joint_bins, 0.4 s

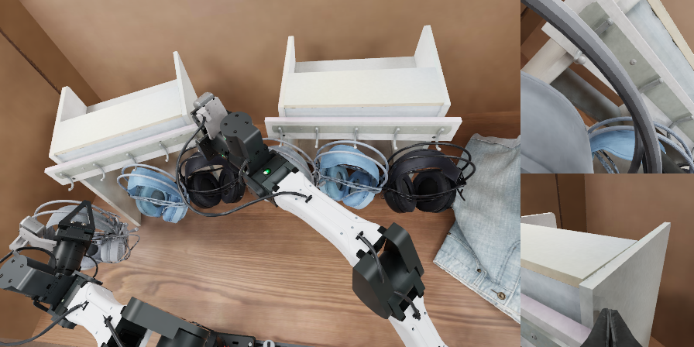R joints 50 126 121 5 -2 0, 434 259 394, 63 78 0, 78 -63 0, 0. L joints 73 72 44 24 66 -45, 238 516 323, 99 14 -3, 12 -65 75, 39. Camera -9 -15 859, 53 20 -82, 11 -98 -17

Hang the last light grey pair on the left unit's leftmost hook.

128 128 128 129 128 128 0 128 129 128 128 129 128 0
